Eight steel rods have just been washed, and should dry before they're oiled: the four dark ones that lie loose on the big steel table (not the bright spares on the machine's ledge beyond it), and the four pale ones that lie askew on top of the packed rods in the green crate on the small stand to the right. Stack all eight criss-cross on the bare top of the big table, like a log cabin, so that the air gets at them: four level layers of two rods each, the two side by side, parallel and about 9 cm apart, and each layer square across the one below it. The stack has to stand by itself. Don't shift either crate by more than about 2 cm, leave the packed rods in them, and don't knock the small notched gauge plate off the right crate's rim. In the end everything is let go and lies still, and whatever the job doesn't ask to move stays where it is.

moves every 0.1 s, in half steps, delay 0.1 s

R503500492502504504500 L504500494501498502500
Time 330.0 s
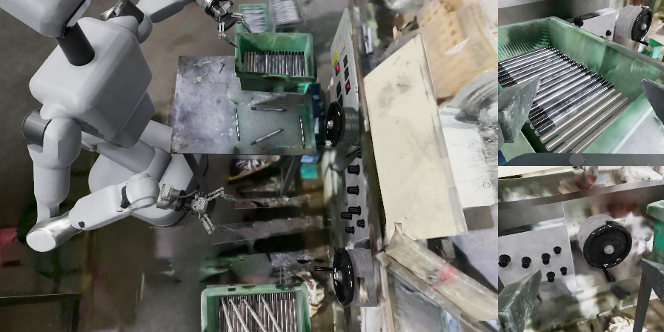C569 R495730292595526481480500402088e341741283 L497732469570527433431500428088e362736493

R505498482503508507500 L507500490503494503500
R513490461509518515494e566502480 L515498471503488505500
R519486441515526522494e594460437 L524498456502484510500
R532470417515532524483 L535492429499486516489e515490522
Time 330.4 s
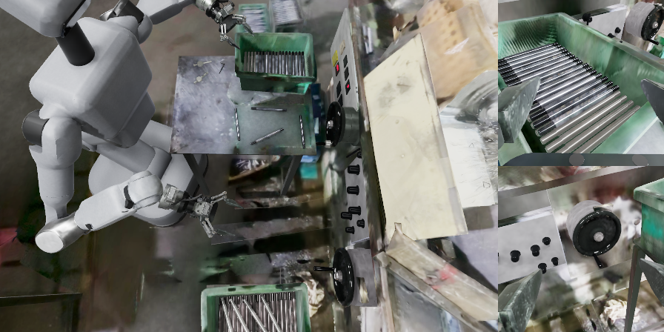C569 R495732287589538474471504405086e350741281 L500733466574530440437498422088e362736493

R536468397518536529486 L546486413492488521489e542490542
R542462390522538529478e636418441 L543492394488494527481
R543458379523540527484e630420462 L546492386487496528486
R543462379529538524477 L527512386495496531481e585382613
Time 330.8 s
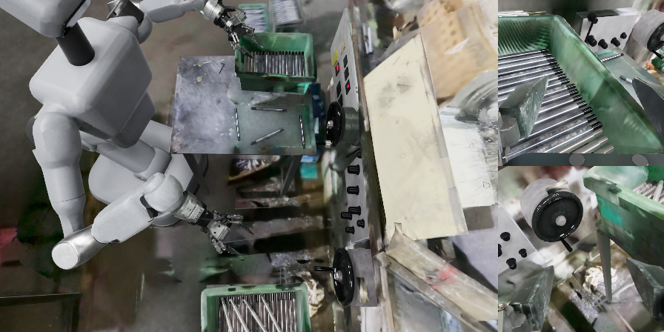C569 R501730268569562463446510417064e375726268 L511729449574537444447481417072e371730503

R543468383534538522484 L510516389498492529486e601416579
R533466368532540521483e556338454 L491516390502490523481
R531468362529538520489e559360479 L478514391507488519487
R532480368524530513493 L480536404511486515484e634414541
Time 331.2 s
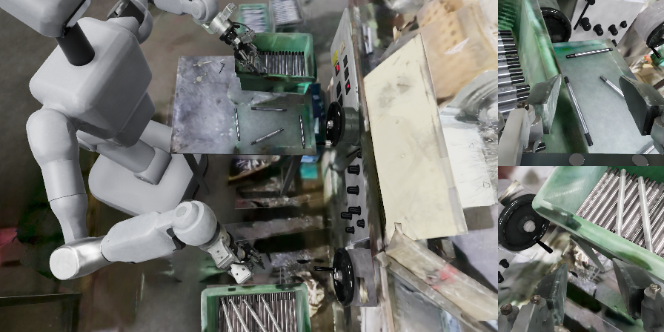C569 R508726247547582467425518437041e391702260 L514732429570551451461471413051e392712520

R532490379521524508500 L484558417516486510489e664372536
R525512411516516506500 L487592444521486512492
R522522433508510503500e530462508 L496602462524490509500
R514526463e508466498 L502600490529484504500
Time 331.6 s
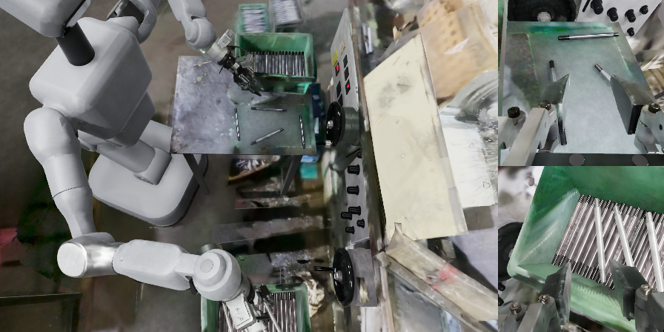C569 R515726226539588473416521450037e402691262 L513744414572560466474478406037e426688522

R499520474 L500598515531478501500e710350367
R499510489 L493582523527478501500
R497504495 L493568528522478501500
Re490470493 L500540513513488499500
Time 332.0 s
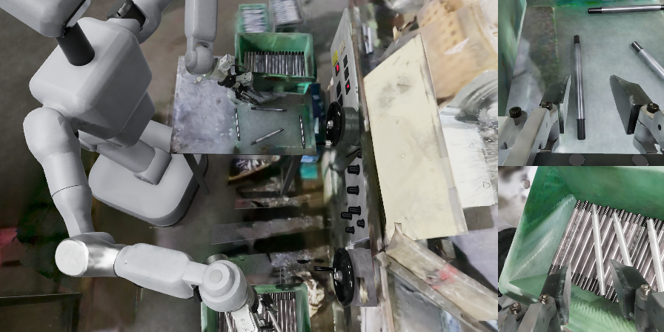C569 R516729222538588472415521451037e403687262 L514760417576564490490496401036e463663502

Re488464492 L504524500
R494496487 L506510499
R497498495 L504504500e498510505
L502500499e497508508
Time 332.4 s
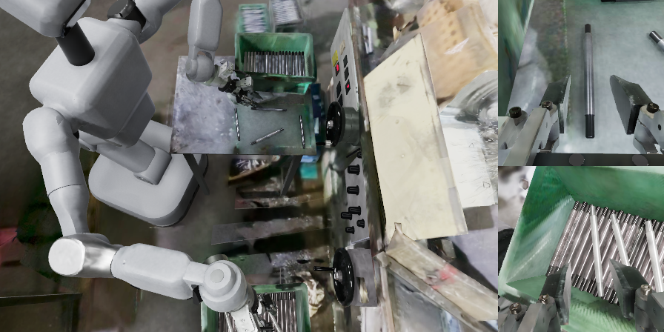C569 R516729222537588472415520451037e401684261 L514765418576564495493500400036e470663494

hold
hold
hold
hold
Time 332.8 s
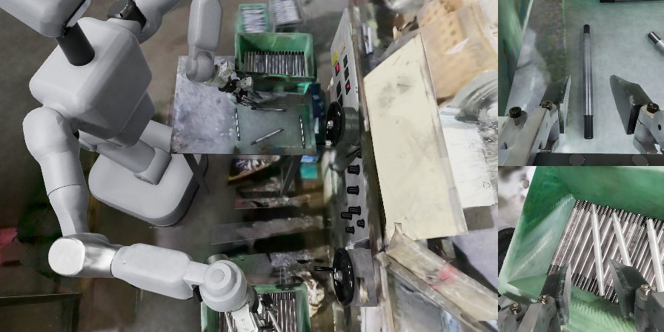C569 R516730222537589472415521451037e401683261 L514765418576564495493500400036e470664495

hold
hold
hold
R502508499499500503500 L518514501
R504518498 L535526499
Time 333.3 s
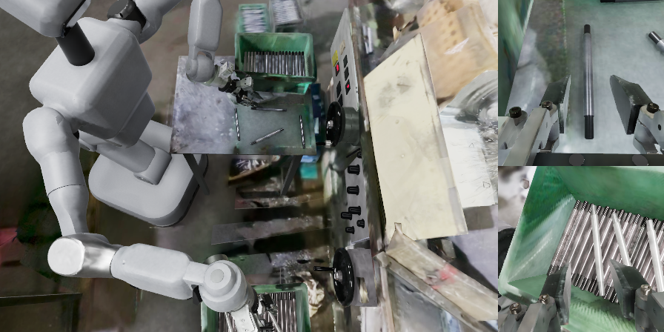C569 R516730222537588472415521451037e402683261 L515765418577564495493500400036e470664494

R507542497496502511500 L540538501500498500500
R508562494492502517500e537492518 L538542502
R511574499492502517500e538492520 L525534502e509530496
R507568492491502513500 L516524501e503528503
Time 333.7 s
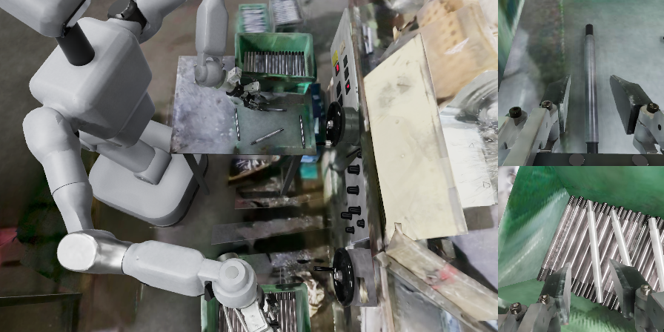C569 R518738222531590469413513452037e406683264 L522772418577564495494500400036e473667492

R505548491495502509500 L506516499
R503536497 L502508499
R501518497
R497510499e500492500
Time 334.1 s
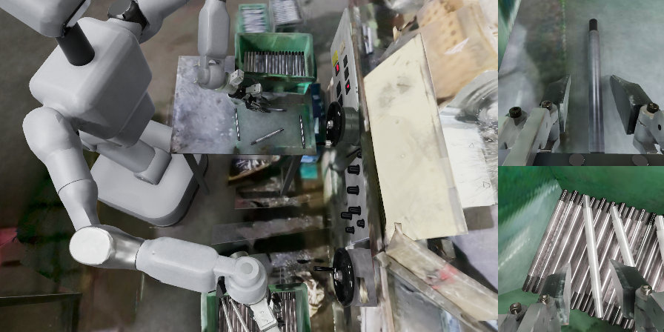C569 R519746220527590466412508452037e411683266 L523775419576564496494500400036e473670492

R498504501e499490498
R498498496
hold
hold
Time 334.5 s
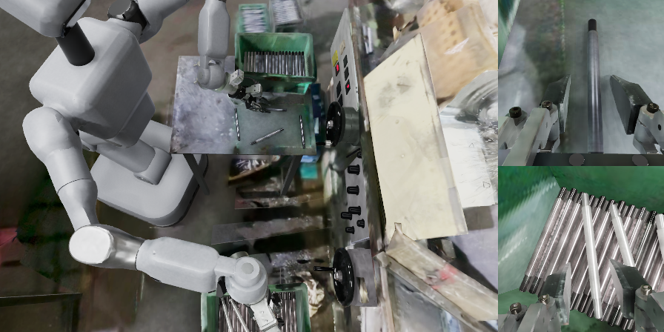C569 R519747220526590466412507452037e411682266 L523775418577564495494500400036e473670492

L500502500
L500504500
L500506500
L500508500
L501508502e497518508
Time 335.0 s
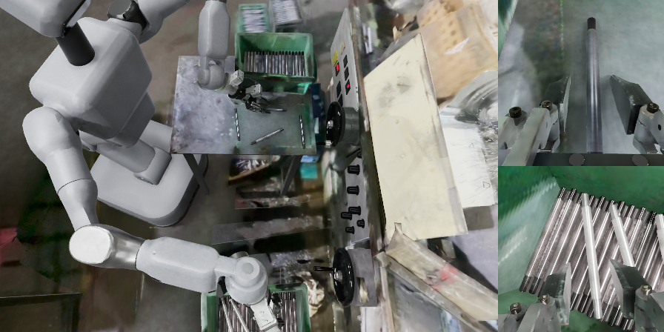C569 R519747220526590466412507452037e411682266 L523776418577564495494500400036e473671492

L501508502e494520511
L498510505
L500500500500500500500
L500500500
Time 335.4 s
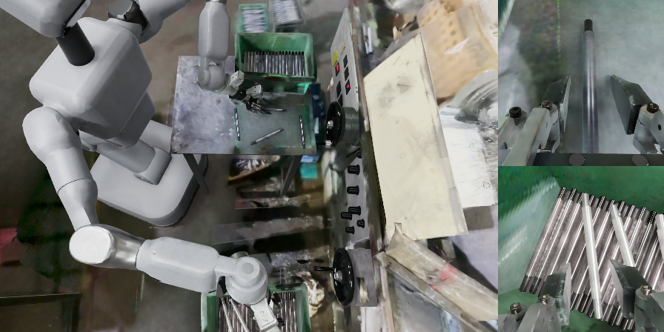C569 R519747220526590466412507452037e411682266 L524776417577563494494499400036e473673493

hold
hold
L499500503500500500463
L499500503500500500463
L500500500500500500475
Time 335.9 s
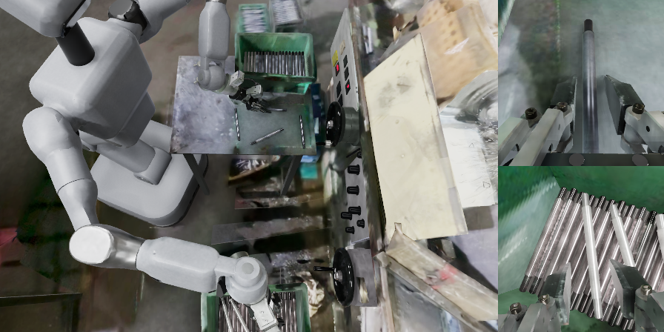C569 R519747220526590466412507452037e411682266 L524776417577563494494499400019e473673493

L500500500500500500488
L500500500500500500488
L500500500500500500488
R502516495 L500494500
R506530489 L500486500
R505544487 L497468497
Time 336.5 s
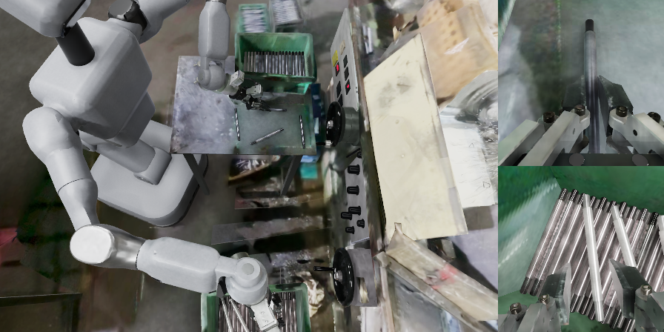C569 R519748220527590466412508452037e411683267 L524776417577564495494499400012e472672494

R503550488 L494456496
R500542491 L474452477495510498490
R497532495 L455454464490520498490e457498546
R499518498 L436470457489534501490e434508568
